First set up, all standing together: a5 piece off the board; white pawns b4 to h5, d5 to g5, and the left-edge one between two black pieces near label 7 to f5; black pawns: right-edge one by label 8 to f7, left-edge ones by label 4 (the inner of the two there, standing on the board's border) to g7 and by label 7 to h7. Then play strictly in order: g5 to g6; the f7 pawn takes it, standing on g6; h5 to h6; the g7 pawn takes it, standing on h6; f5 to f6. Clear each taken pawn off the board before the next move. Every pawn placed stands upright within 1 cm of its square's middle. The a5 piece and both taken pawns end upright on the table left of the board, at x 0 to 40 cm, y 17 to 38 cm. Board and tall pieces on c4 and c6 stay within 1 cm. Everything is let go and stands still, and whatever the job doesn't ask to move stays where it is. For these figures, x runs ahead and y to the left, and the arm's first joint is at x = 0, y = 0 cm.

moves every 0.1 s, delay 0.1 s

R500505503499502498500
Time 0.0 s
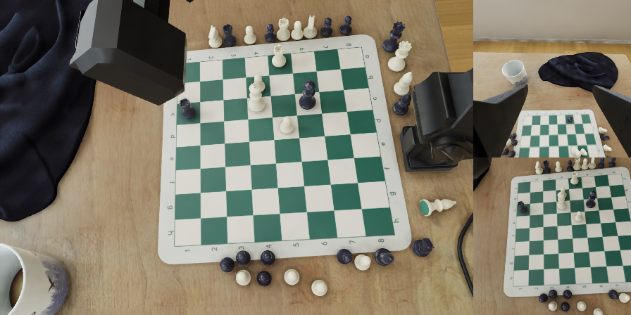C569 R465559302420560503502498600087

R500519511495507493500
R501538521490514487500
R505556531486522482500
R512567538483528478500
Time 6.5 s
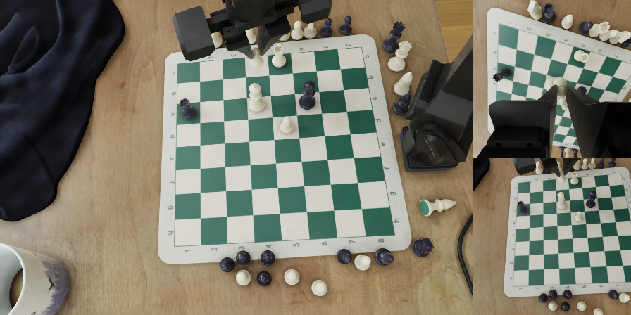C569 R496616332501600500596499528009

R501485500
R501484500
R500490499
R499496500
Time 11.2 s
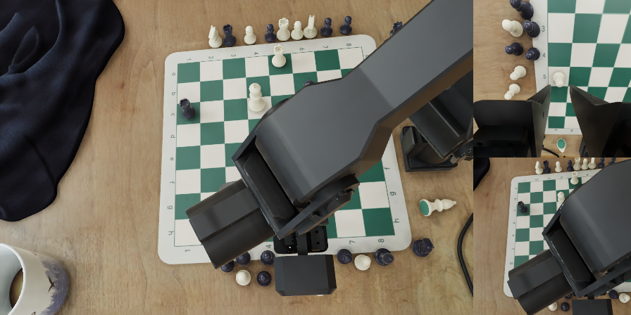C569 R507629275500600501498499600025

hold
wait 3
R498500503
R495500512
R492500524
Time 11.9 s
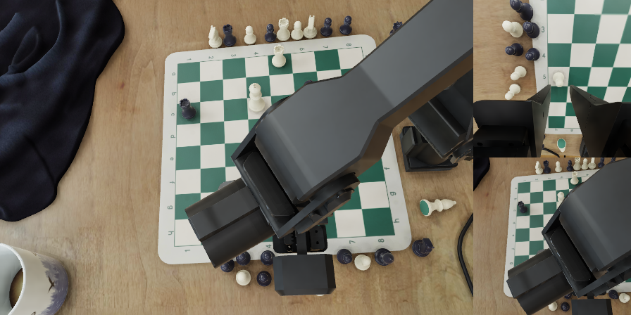C569 R507629275500600501498499600025

R491501534
R492501542
R495501547
R498502549501499500500
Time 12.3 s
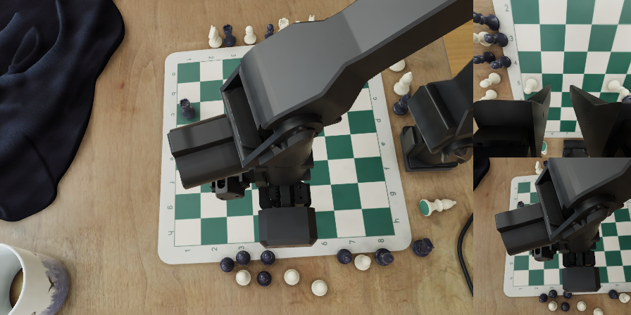C569 R503629292500600501498499600025

R502502548
R506501544
R508501537
R508501528
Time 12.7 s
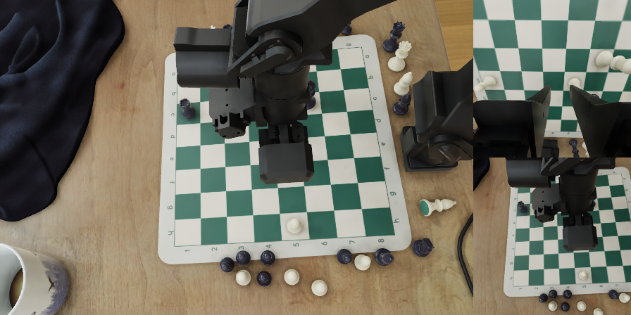C569 R505629309500600501498499600025

R506501517
R503500507
hold
hold
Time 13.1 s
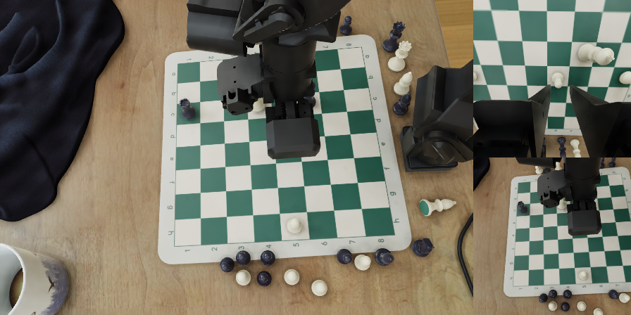C569 R506629313500600501497499600025

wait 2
R500502499
R500504499
R500505500
R499505500
R500506499
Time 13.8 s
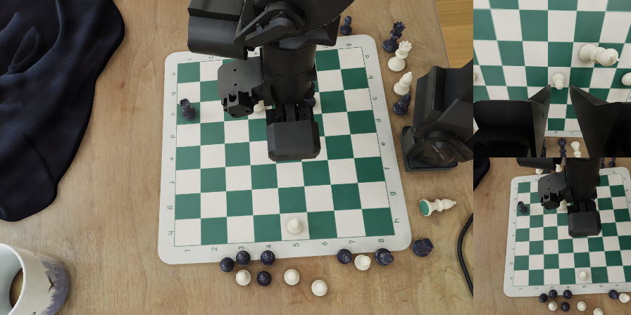C569 R506631313500600501497499600025

R500506499
R500505500
R500504500
R500505500
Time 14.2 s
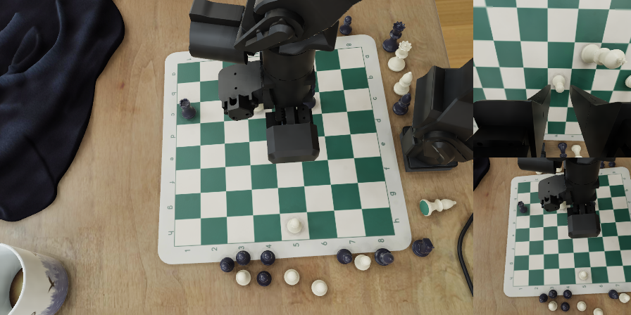C569 R506633313500600501497499600025

R500505499
R500505499
R500505500
R500503500
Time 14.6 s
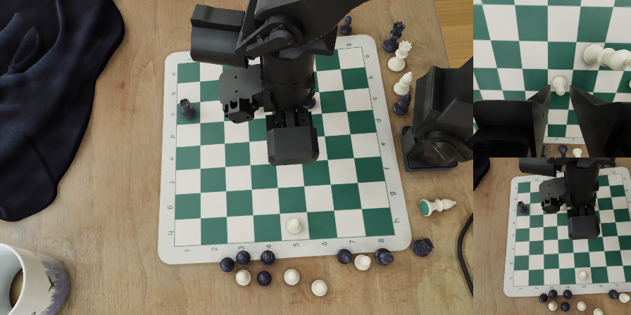C569 R506634313500600501497499600025

hold
hold
hold
R500500500500500500475
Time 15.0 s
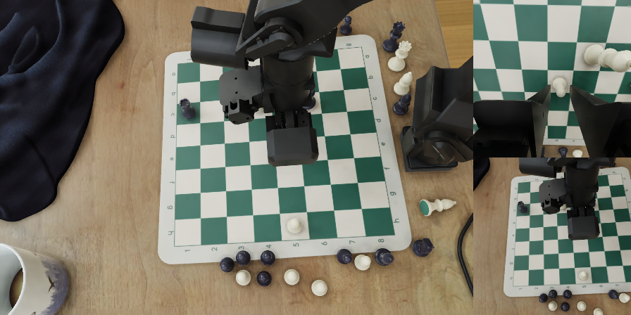C569 R506635313500600501497499600025

R500500499500500500475
R500500500500500500489
R500500500500500500492
R500500500500500500492
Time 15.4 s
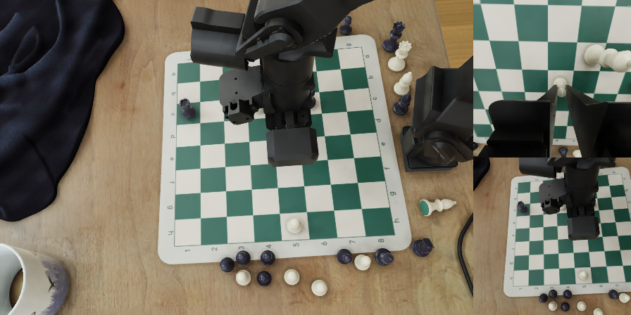C569 R506635313500600501497499600009

R500500500500500500492
R500494500
R500488500
R500489500
R500495500
hold
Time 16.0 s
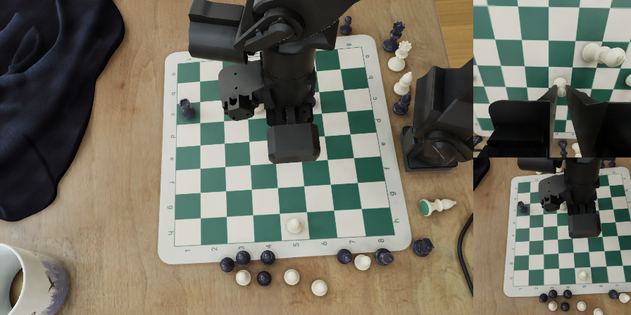C569 R507632313501600501497499600009

hold
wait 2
R499501496
R496501486
R495501472
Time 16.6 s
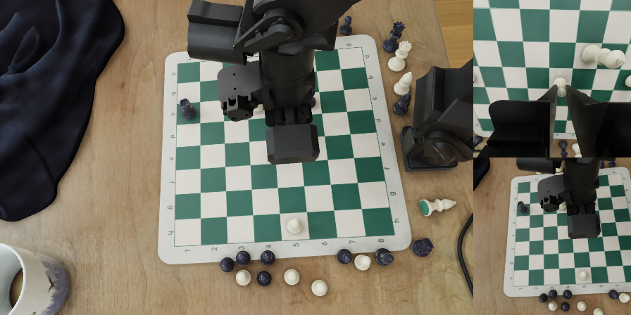C569 R506632312500600501497499600009

R495501461
R498501454
R502501453
R505501457
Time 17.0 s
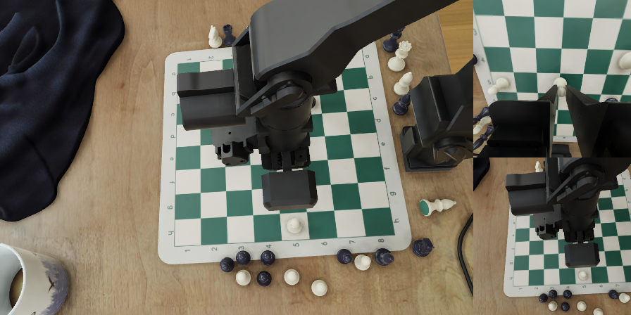C569 R505632293500600501497499600009

R507502465499501500492
R505501478
R503501492
hold
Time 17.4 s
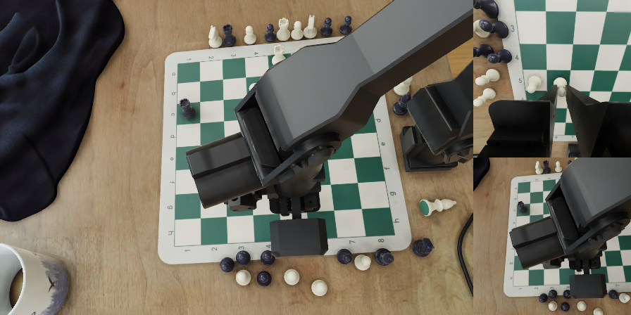C569 R506632284500600501498499600009

hold
hold
hold
R501502500
R500503499
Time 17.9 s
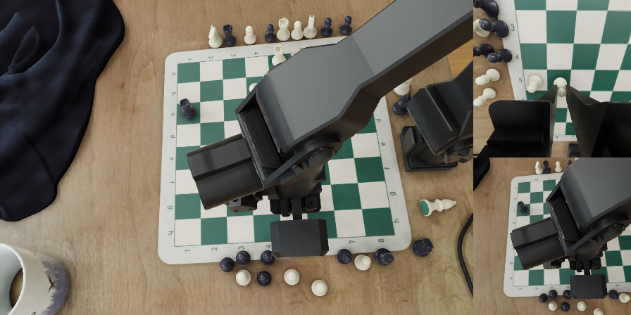C569 R507633284500600501498499600009

R500504499
R499505499
R500505500
R500504500
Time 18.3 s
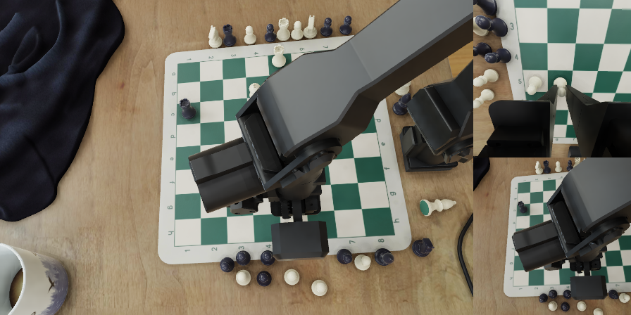C569 R507635284500600501498499600009

R500502500
hold
hold
hold
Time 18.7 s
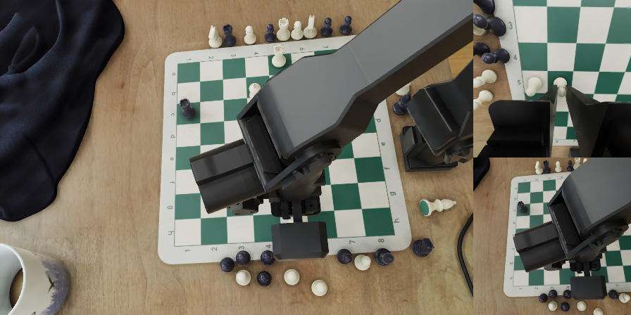C569 R507635284500600501498499600009

R499500499500499500517
R499499499500499500517
R501494500500500499515
R501488501
R500485501
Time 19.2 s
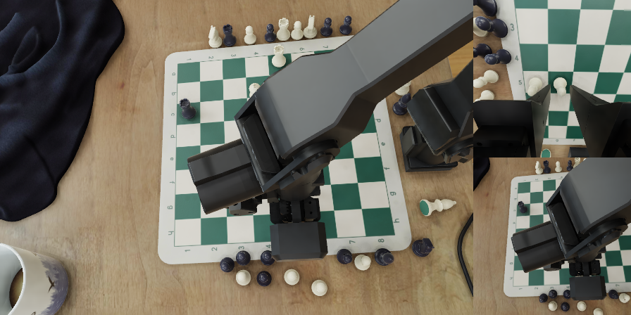C569 R506633284500600501498499600025

R500487501
R500493500
R500497499
hold
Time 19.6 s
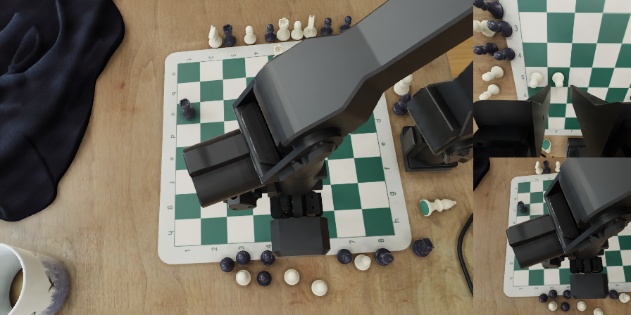C569 R507630284501600501498499600025

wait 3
R499500502
R497500506500501501500
R495499512500504500500
R493499519500506500500
R491498525500507500500
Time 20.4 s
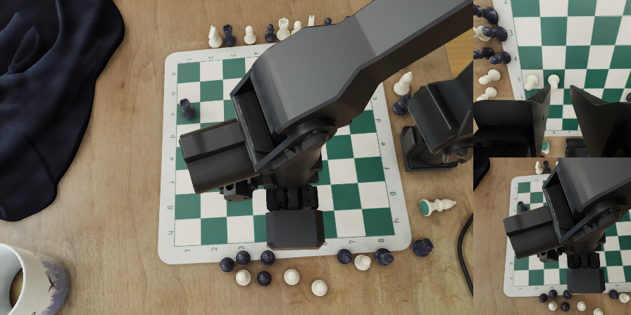C569 R505629287500600501501499600025

R491498531500509500500
R493498536500510500500
R495498541500511500500
R498498545501512500500
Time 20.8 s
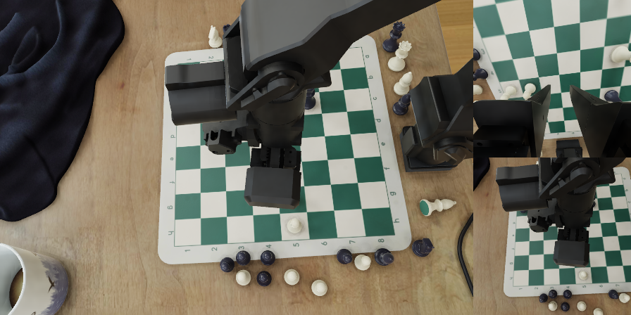C569 R502628302500600501516499599025

R501498548501513500500
R506498551500513499500
R511497552500513499500
R516497551500514500500
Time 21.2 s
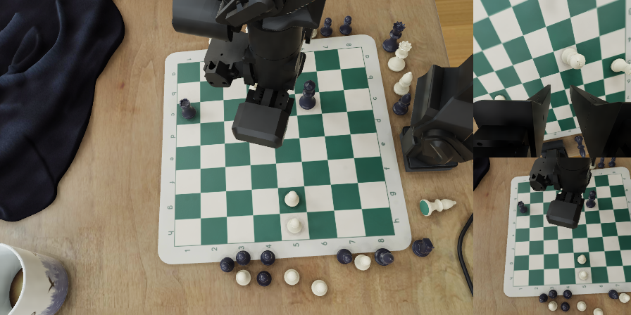C569 R504627322501600501534499594025

R521498550500514500500
R526498546500514500500
R529497543500513500500
R532498539500512499500
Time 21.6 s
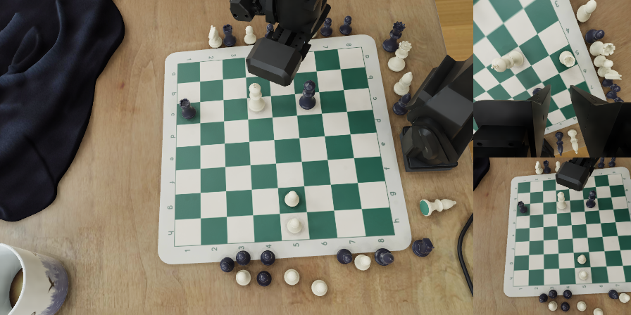C569 R512626338501600501549499587025

R532498534500511499500
R532498529500511500500
R530498524500510500500
R528499519500508500500
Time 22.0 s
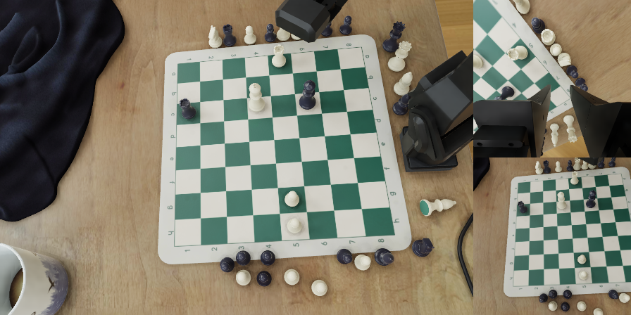C569 R525625351501600500563499578025

R523499514500506500500
R517500509500504500500
R510500505
R504500502
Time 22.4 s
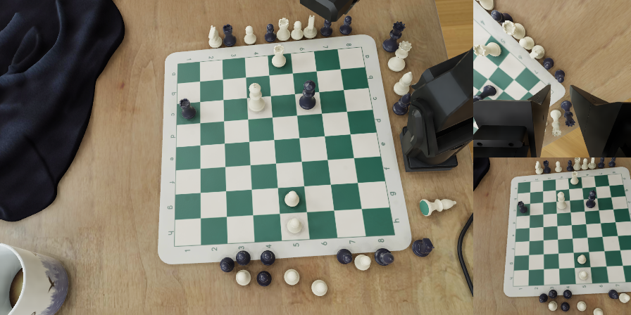C569 R533625356501600500569499573025

hold
hold
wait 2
R500504500
R500508501
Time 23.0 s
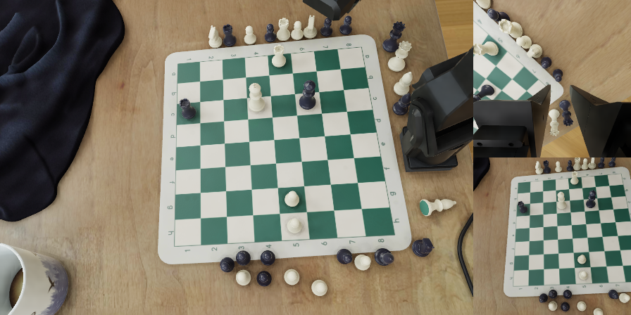C569 R534625357501600500569499573025

R499510500
R499509500
R500508500
R500507500
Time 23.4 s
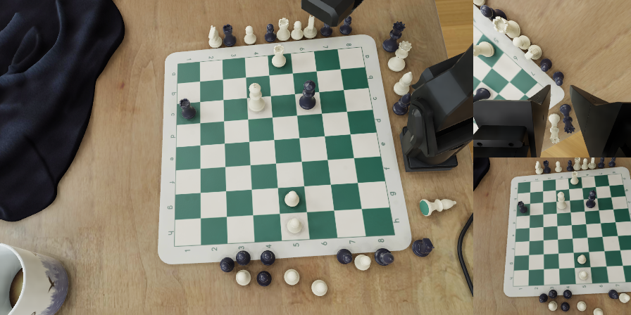C569 R533629357501600500568499573025

R500506500
R500505500
R500505500
R500505501
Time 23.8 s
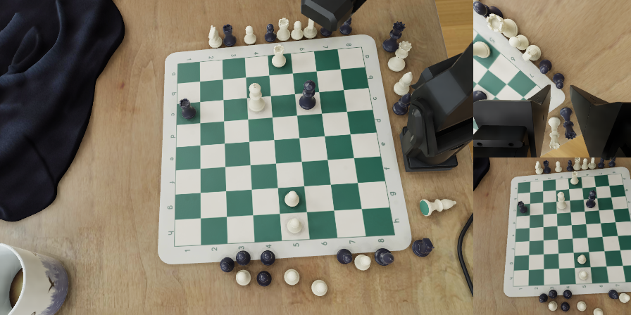C569 R533631357501600500568499573025

R500505500
R500505500
R500505500
R500505500
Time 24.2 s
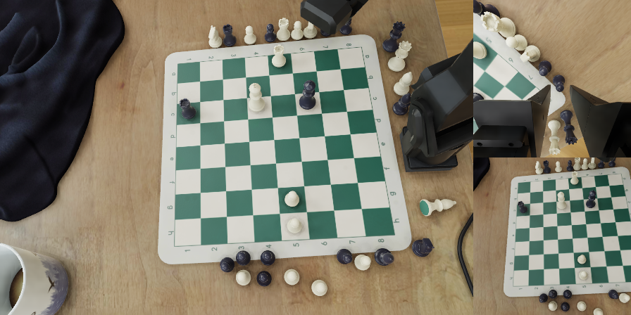C569 R533633357501600500568499573025

R500505500
R500505500
R500505500
R500504500
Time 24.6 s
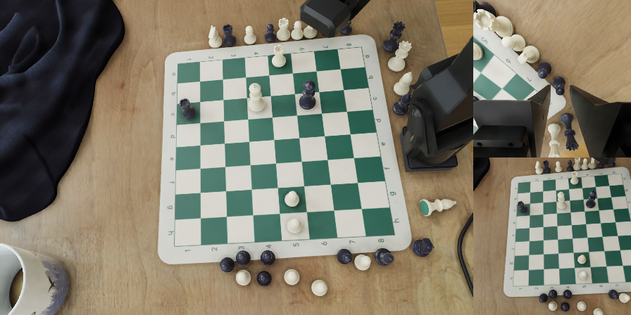C569 R533635357501600500568499573025

R500502499
hold
hold
hold
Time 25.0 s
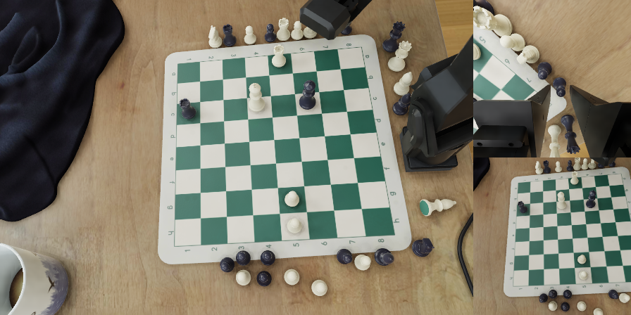C569 R533635357501600500568499573025

hold
R500500500501501500474
R500500500500501500474
R500500501500500500489
R500500501500500500492
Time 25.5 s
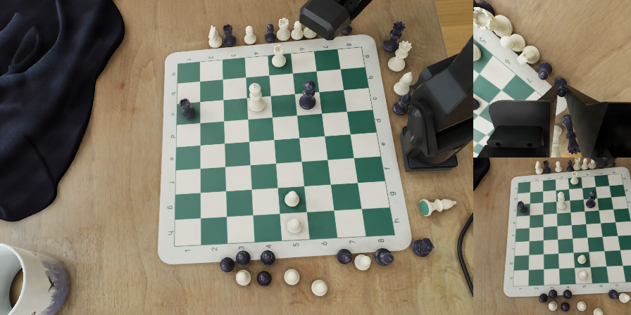C569 R533635357501600501569499573009

R500501499500500500492
R500501499500500500492
R500494500
R500488500
